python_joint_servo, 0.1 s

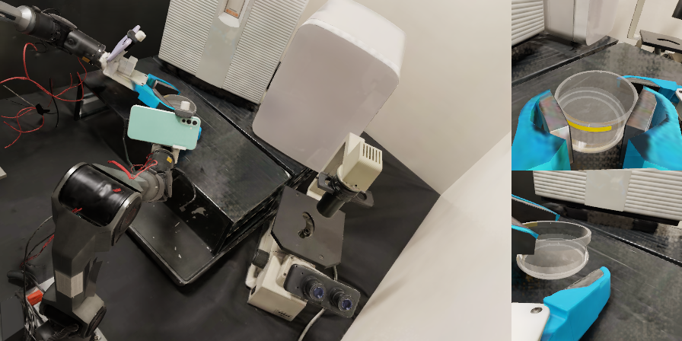R joints 22 90 -40 -33 -37 155, 449 -10 179, 77 60 -22, 61 -79 -1, 121. L joints -1 95 -61 86 -51 58, 468 26 220, 56 -78 -26, -78 -61 15, 91. Camera -175 -517 859, 69 27 -67, 61 -72 34
right.servo_j([0.383, 1.576, -0.694, -0.575, -0.654, 2.700])
right.gripper.move(0.121)
left.servo_j([-0.025, 1.659, -1.060, 1.501, -0.887, 1.017])
left.gripper.move(0.091)

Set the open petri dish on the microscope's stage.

right.servo_j([0.403, 1.619, -0.752, -0.547, -0.655, 2.679])
right.gripper.move(0.120)
left.servo_j([-0.022, 1.645, -1.068, 1.508, -0.880, 1.009])
left.gripper.move(0.084)
